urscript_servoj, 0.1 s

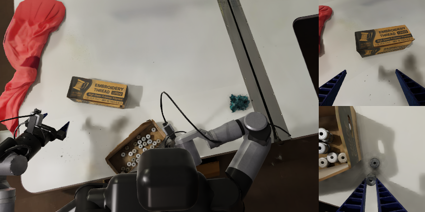R joints -77 -55 83 -145 -50 81 -8, 241 -87 33, 29 16 -94, 50 -87 1, 20. L joints 46 67 57 -122 109 50 119, 339 417 222, 74 -31 -60, -39 -92 -1, 103. Camera 71 -1 1221, 29 -2 -96, -5 -100 1
servoj([-1.3364, -0.9598, 1.4478, -2.5296, -0.8775, 1.4114, -0.1318]) # right
rq_move(205) # right
servoj([0.8008, 1.1709, 0.9999, -2.1300, 1.9008, 0.8810, 2.0705]) # left
rq_move(0) # left

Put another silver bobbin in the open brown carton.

servoj([-1.3398, -0.9615, 1.4452, -2.5335, -0.8781, 1.4145, -0.1277]) # right
rq_move(234) # right
